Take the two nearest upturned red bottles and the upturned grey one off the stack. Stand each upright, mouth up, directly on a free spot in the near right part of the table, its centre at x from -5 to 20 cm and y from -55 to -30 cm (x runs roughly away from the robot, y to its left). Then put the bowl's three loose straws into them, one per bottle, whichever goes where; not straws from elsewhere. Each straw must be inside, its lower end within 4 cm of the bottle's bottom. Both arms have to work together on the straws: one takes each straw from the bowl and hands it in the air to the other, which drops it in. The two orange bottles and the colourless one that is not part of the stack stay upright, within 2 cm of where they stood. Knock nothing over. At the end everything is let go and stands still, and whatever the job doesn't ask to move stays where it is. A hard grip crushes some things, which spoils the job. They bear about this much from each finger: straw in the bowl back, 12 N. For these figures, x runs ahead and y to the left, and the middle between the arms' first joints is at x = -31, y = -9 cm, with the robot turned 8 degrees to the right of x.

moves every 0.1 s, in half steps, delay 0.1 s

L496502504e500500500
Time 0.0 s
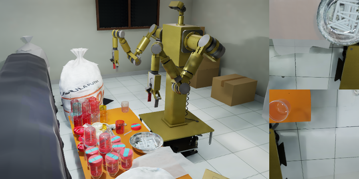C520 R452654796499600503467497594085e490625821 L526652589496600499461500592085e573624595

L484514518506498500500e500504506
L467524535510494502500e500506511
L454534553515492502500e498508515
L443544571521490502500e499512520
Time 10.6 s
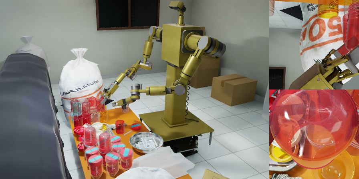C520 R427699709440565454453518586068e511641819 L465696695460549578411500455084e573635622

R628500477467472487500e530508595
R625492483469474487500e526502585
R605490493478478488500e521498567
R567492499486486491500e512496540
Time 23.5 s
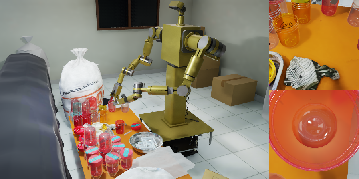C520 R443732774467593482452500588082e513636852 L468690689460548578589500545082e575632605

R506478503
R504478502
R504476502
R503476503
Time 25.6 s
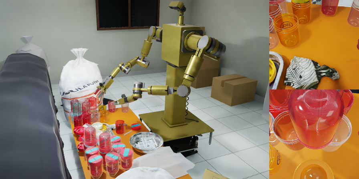C520 R411697740439570464450500586082e506637837 L468690689461548578589500545082e575632605

hold
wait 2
R492506497
R483512494
R482514492
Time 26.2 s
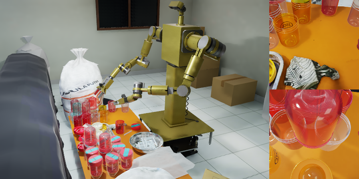C520 R410698741439571465450500587082e505636837 L468690689461548578589500545082e575632605

R482514492
R482516492
R483516491
R486516491
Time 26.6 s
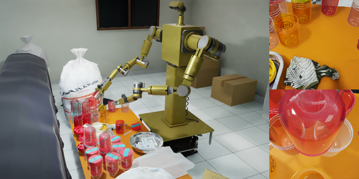C520 R407702739439571465450500587082e504636834 L468690689461548578589500545082e575632605

R486514491
R490510495
R490508495
R489510494
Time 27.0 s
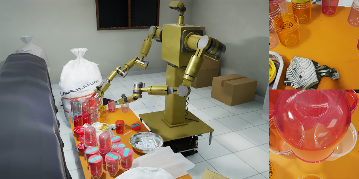C520 R404705738439571465450500587082e503636831 L468690689461548578589500545082e575632605

R492510494
R494506497
R494504497
R497502497500500500481
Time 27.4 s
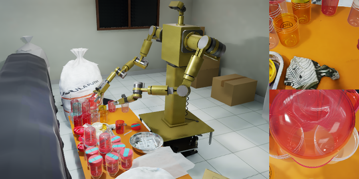C520 R403706737439571465450500587082e502636829 L468690689461548578589500545082e575632605

R501500499500500500481
R500500500500500500486
R500500500500500500495
R500500500500500500495
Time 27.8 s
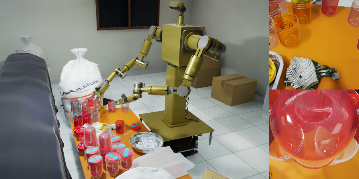C520 R403706736439571465450500587069e502635829 L468690689461548578589500545082e575632605

R500500500500498500495
R500500500500500500505
hold
hold
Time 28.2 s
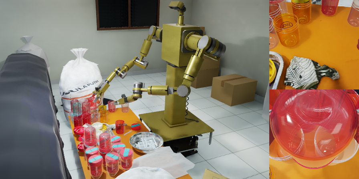C520 R402706736439570464450500586069e502635829 L468690689461548578589500545082e575632605

hold
R506492503
R510484505
R510482505
R508480506
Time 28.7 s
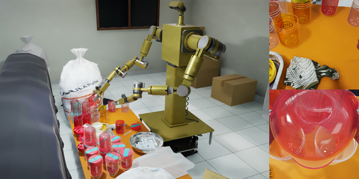C520 R403703737438570464450500587069e502635830 L468690689461548578589500545082e575632605

R508478506
R508480506
R506490503
hold
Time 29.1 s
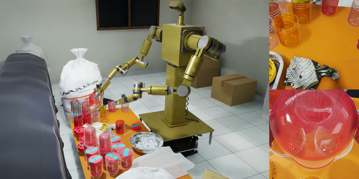C520 R405699738438570464450500587069e502635832 L468690689461548578589500545082e575632605

hold
hold
R531504472493494498500e510506502
R610508401475486493500e542528505
R701500337454478485500e579546506
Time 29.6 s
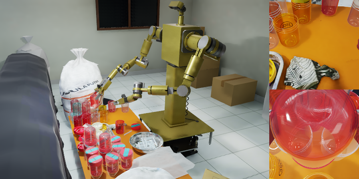C520 R411700732440569459447505585069e505637833 L468690689461548578589500545082e575632605

R755476317441474478500e600552508
R741454349444478475500e599544510
R664458409463486480500e569526507
R565482467486494491500e530510503
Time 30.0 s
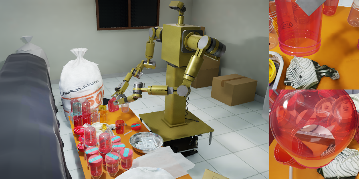C520 R457694699459554427439543566069e522645835 L468690689461548578589500545082e575632605

R512498495
hold
hold
hold
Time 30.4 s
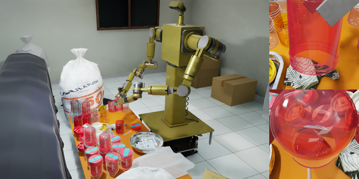C520 R462692697461553424439547564069e525647835 L468690689461548578589500545082e575632605

R505490493
R508482485
R509480481
R509480481e517508477
R509482481e521510475
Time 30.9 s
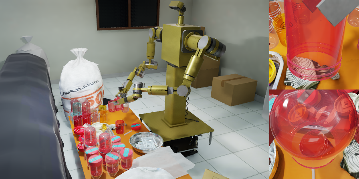C520 R464689694461553424439546564069e525647832 L468690689461548578589500545082e575632605

R511484479
R511486476
R511486476
R511484476
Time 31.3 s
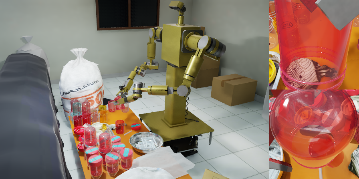C520 R466686690461553424439547564069e528648827 L468690689461548578589500545082e575632605

R511486479e522506471
R508490485e526508476
R505494490
R502498496 L500502500500500500481
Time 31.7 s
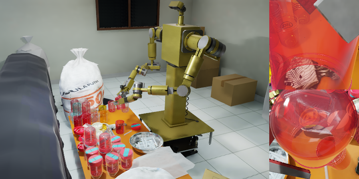C520 R467683686461552424438546564069e531649822 L468690689461548578589500545082e575632605

L500502500500500500481
L500500500500500500486
Re511502498 L500500500500500500494
Re511502498 L500500500500500500494
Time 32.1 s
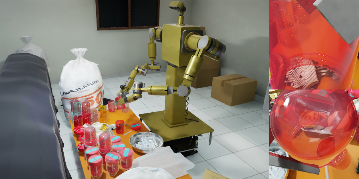C520 R467683686461553424438546564069e531649822 L468690689460548578589500545069e575632605

L500500500500500500494
R500498503499500499515 L500500500500500500504
R501498504499500499515
R504494510500500500512
